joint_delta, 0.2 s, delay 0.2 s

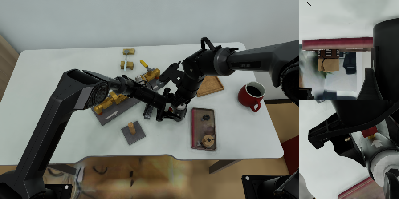R joints 32 112 -63 -2 38 -16, 303 -105 145, 6 7 -100, 75 -67 0, 12. L joints -29 157 -95 -86 58 -34, 305 -100 51, -26 -84 -47, 95 -30 0, 50. Camera -10 0 728, 48 2 -87, -3 -100 -3

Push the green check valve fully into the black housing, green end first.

R499530516497452503499 L500501501502498500459
